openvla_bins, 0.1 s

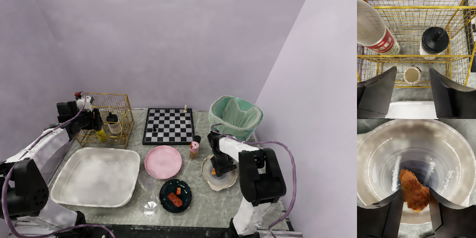R 208 269 831, 34 64 69, 22 66 -72, 42. L -430 14 824, 1 -25 97, 100 5 0, 58. Camera 803, 2 -70 -71

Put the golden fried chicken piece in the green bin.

129 121 120 133 130 123 0 130 124 117 128 128 127 178
